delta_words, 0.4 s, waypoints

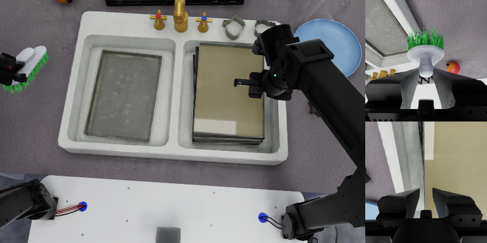R 207 721 312, -1 99 17, -100 -3 8, 24. L -354 597 328, 24 83 50, -91 2 41, 23. Camera 816, 1 95 31, 100 -1 0

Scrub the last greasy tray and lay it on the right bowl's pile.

R left 8 up 28 away 1 tipaway 1 tipright 1 L right 0 tipaway 0 close 23
